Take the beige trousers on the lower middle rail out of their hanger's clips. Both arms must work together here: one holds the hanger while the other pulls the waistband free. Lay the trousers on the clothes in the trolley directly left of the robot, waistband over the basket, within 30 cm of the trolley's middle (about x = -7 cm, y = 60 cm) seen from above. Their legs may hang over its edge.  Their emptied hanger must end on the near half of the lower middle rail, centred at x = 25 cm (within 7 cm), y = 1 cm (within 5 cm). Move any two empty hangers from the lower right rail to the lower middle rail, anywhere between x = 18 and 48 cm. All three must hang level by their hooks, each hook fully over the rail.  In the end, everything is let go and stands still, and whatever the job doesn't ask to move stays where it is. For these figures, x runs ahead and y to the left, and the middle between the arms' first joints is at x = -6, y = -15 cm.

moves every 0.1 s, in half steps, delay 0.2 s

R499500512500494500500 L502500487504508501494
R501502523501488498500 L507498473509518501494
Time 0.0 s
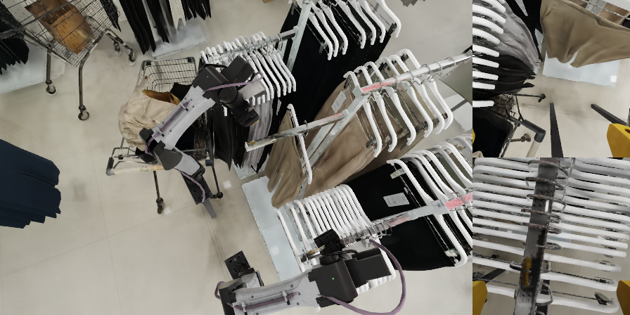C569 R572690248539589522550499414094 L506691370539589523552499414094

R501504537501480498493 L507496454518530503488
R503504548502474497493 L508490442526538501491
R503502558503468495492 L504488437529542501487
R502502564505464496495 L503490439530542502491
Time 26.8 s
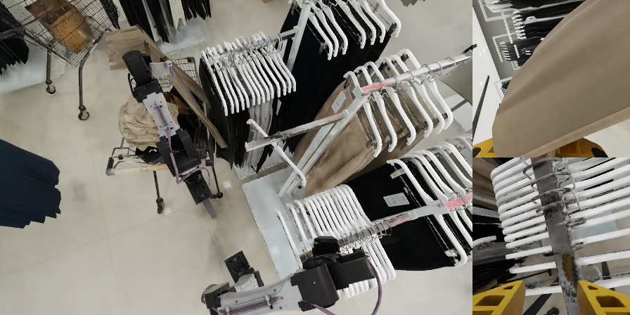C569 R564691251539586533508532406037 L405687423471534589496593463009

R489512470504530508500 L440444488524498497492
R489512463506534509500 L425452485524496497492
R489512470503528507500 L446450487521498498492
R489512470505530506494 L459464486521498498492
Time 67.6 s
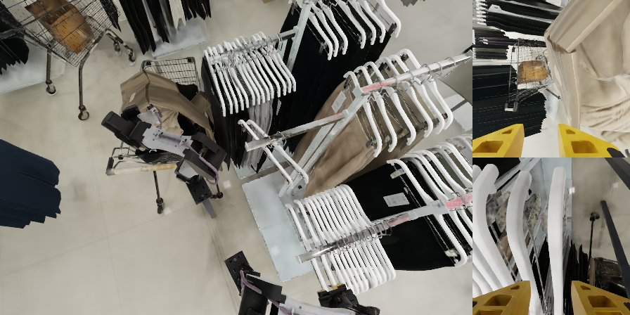C569 R571724224502596529405511470028 L398714383480547586530587460023

R494538508504494519500
R494534508504494519500
R497522508502496511500
R497512508500496507500
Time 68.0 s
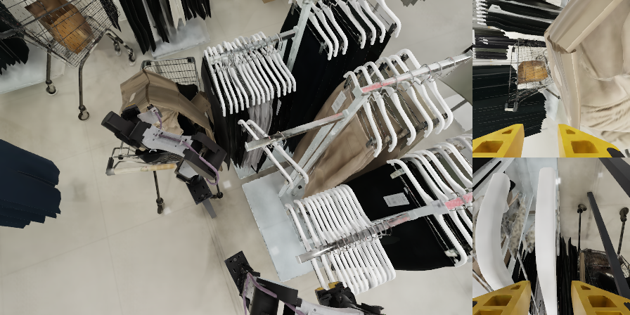C569 R570730224491594532405501468028 L398714383480547586530587460023

R495502507
R497500508
R498500506
R498500506
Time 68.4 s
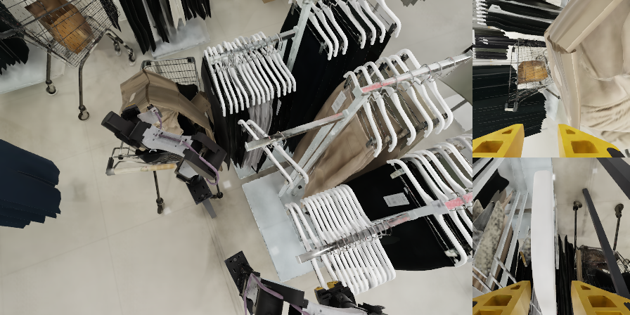C569 R570732224487594532405498468028 L398714383480547586530587460023

hold
hold
hold
R500498500500500500471
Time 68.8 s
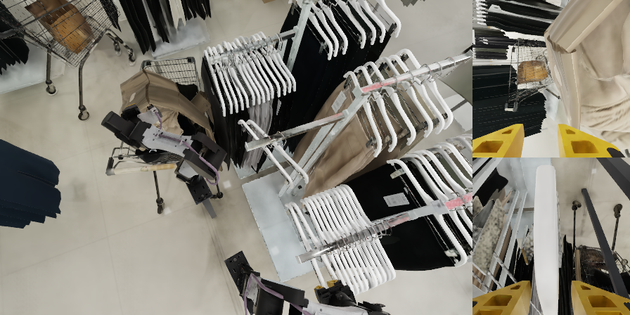C569 R570733225486594532406498466028 L398714383480547586530587460023

R500498500500500500471
R501498498500500500489
R501498498500500500488
R501498498500500500488
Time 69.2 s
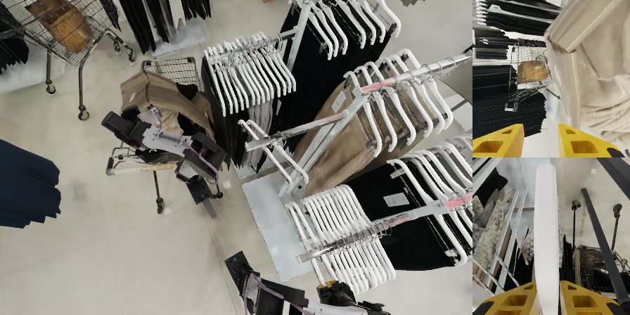C569 R570733225486594532406498466012 L398714383480547586530587460023

R502486501
R502476501
R503466502
R508462506502500494490
R508470506502500494490
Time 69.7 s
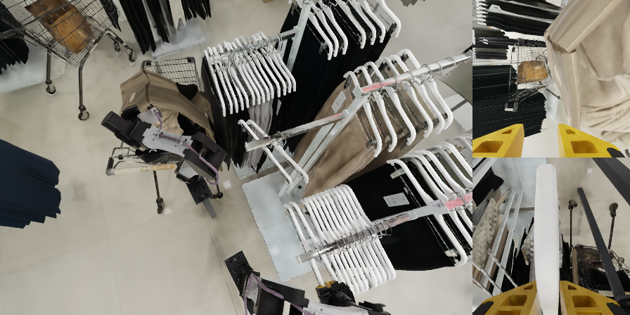C569 R569732225484594532406495466012 L398714383480547586530587460023

R508480503502502494490
R508486503
R505488503
R505488503
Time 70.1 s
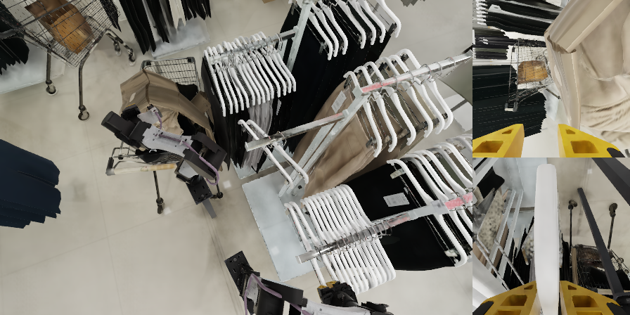C569 R570729225484594531406496465012 L398714383480547586530587460023

R505488503
R505488503
R504490505
R502492504
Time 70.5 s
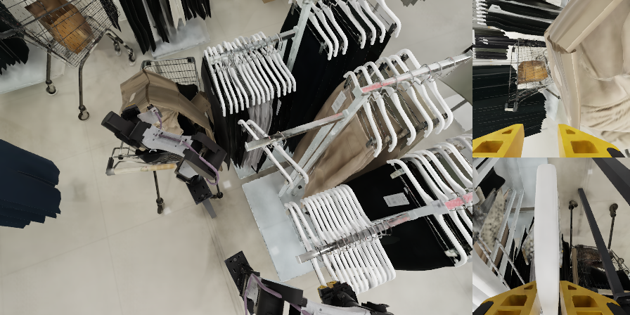C569 R570728225485594531406496465012 L398714383480547586530587460023

R502494504
R501494503
R501496503
R499496502
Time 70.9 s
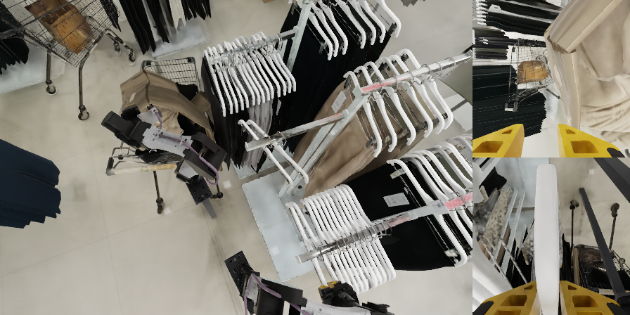C569 R570728225485594531406497466012 L398714383480547586530587460023

hold
hold
hold
hold
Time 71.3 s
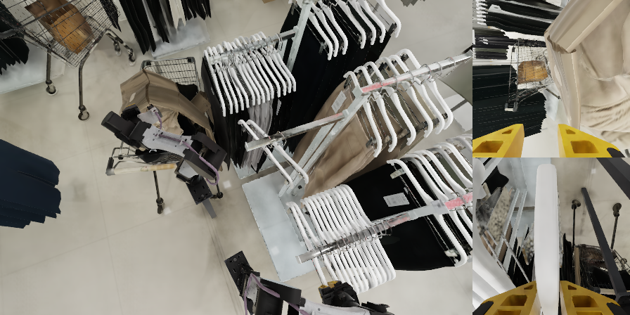C569 R570727226486594532406498466012 L398714383480547586530587460023

hold
hold
hold
hold
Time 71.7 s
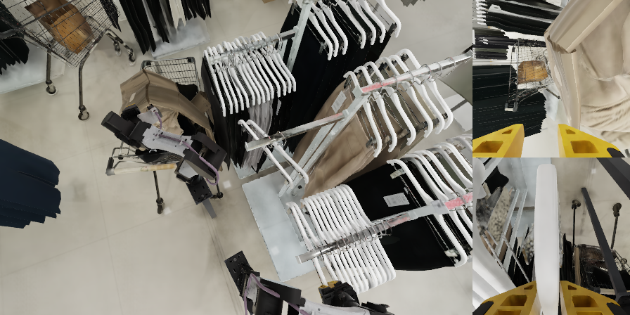C569 R570727226487594532406498466012 L398714383480547586530587460023

hold
hold
hold
hold
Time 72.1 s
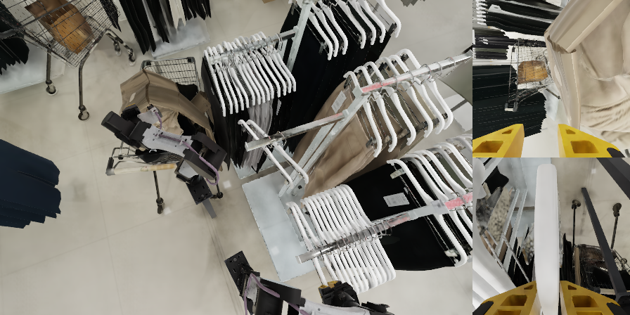C569 R570727226487594532406498466012 L398714383480547586530587460023

hold
hold
hold
hold
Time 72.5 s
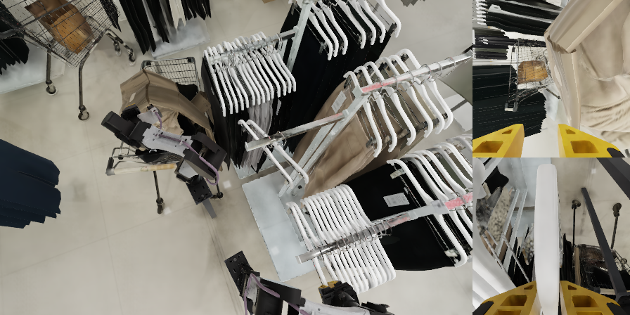C569 R570727226487594532406498466012 L398714383480547586530587460023

hold
hold
hold
hold
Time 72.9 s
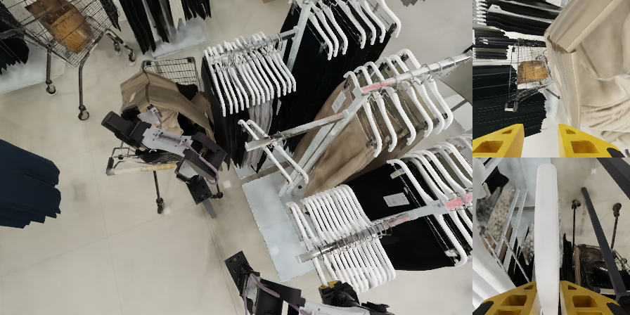C569 R570727226487594532406498466012 L398714383480547586530587460023

hold
hold
hold
hold
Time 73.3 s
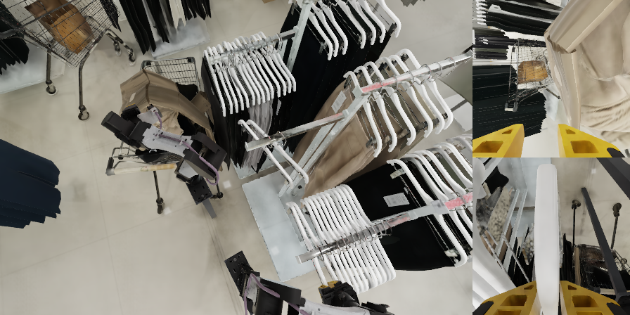C569 R570727226487594532406498466012 L398714383480547586530587460023

hold
hold
hold
hold
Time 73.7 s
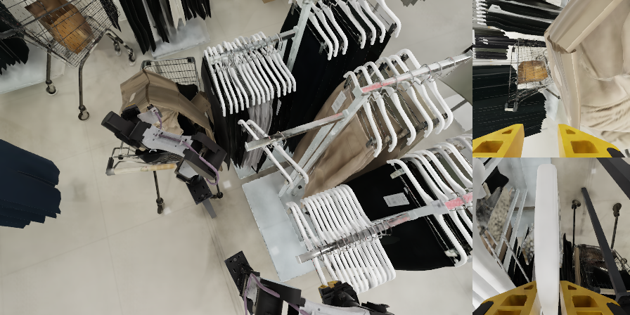C569 R570727226487594532406498466012 L398714383480547586530587460023

hold
hold
hold
hold
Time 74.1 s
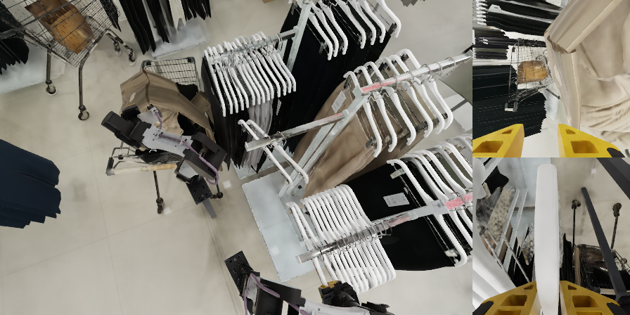C569 R570727226487594532406498466012 L398714383480547586530587460023

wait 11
R481500492501500496490
R461500485503500492490
R443498477506500485490
R434496472508498478490
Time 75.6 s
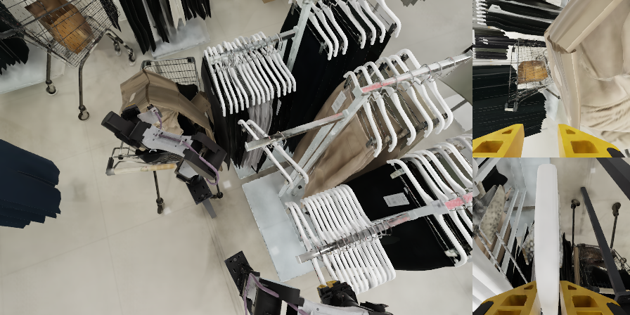C569 R568727226486594532406498466012 L398714383480547586530587460023

R432498472507496476490
R433500473507494476490
R441518501510488478490
R449534528511482481490
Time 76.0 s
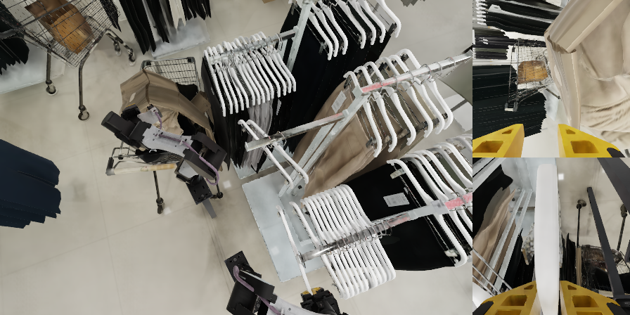C569 R555726221496594535405507471012 L398714383480547586530587460023

R468530532511482488490
R478530538510484490490
R479538548510486490490
R475538551510488492490
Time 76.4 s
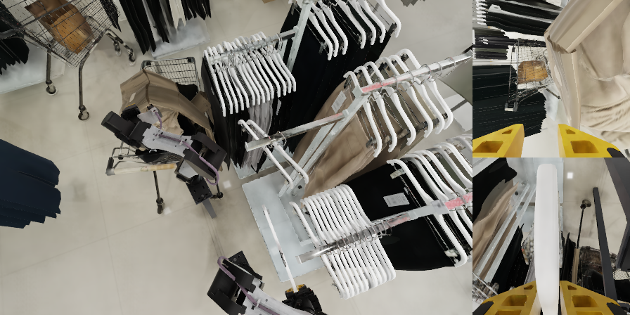C569 R546730223501593538407514467012 L398714383480547586530587460023

R467528558513488492490
R462522561513488492490
R463518560512490494490
R460504558512492494490
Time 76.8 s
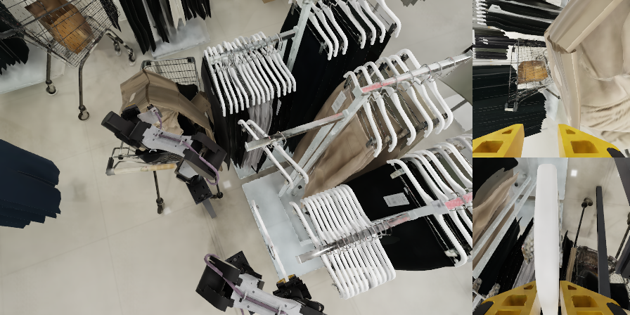C569 R540736231503591541411521460012 L398714383480547586530587460023

R453494560513494495490
R460490550514496497490
R459488549513498502490
R459488549512496504490
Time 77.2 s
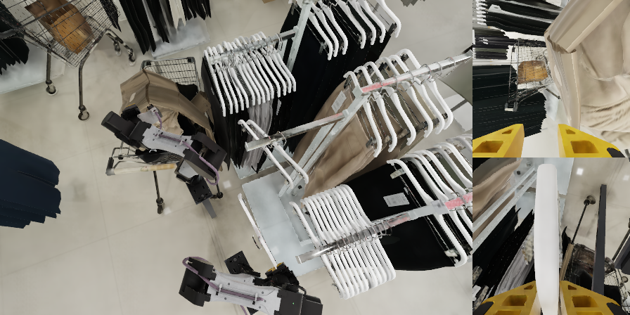C569 R532737240506590544416528454012 L398714383480547586530587460023

R463488547512498504490
R468490543510502507490
R477492537508504510490
R483494535508506510490
